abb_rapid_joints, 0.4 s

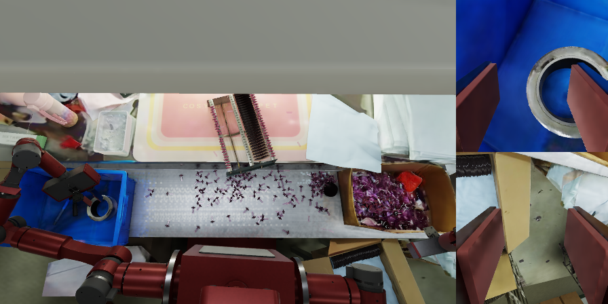R joints 95 48 -73 -115 123 107 9, 174 -644 224, -14 -44 -89, 32 -87 38, 36. L joints -32 12 12 -105 -139 118 112, 262 548 144, -47 -35 -81, -45 89 -13, 40. Torso joints 386. Base. Camera 222 32 1036, 28 2 -96, 6 -100 0
T_ROB_R: MoveAbsJ [95.4,48.0,-73.0,-114.6,123.1,106.6,9.0], vmax, fine, tool0;
T_ROB_R: g_MoveTo 36.4;
T_ROB_L: MoveAbsJ [-31.7,12.2,11.5,-105.4,-138.6,117.9,112.3], vmax, fine, tool0;
T_ROB_L: g_MoveTo 40.1;
Set_torso [386.2];
Set_base [0.0,0.0,0.0];

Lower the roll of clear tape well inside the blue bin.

T_ROB_R: g_MoveTo 36.2;
T_ROB_L: MoveAbsJ [-40.2,10.1,3.4,-97.5,-144.1,125.7,104.6], vmax, fine, tool0;
T_ROB_L: g_MoveTo 38.3;
Set_base [0.0,0.0,0.3];
